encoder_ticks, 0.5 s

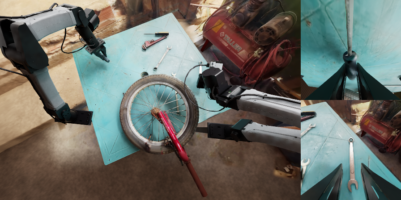R joints 43 79 28 1 31 31, 286 -284 61, 76 -1 -65, 0 -100 1, 42. L joints -13 126 100 -72 10 -67, 373 311 46, -17 -14 -98, 80 -59 -5, 25. Camera -11 -45 632, 23 7 -97, 10 -99 -5
2534,2943,2363,2057,2405,2401,42,1895,3483,3189,1231,2164,1289,25

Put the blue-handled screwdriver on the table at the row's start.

2534,2943,2363,2057,2405,2401,41,1945,3384,3095,1198,2107,1638,0
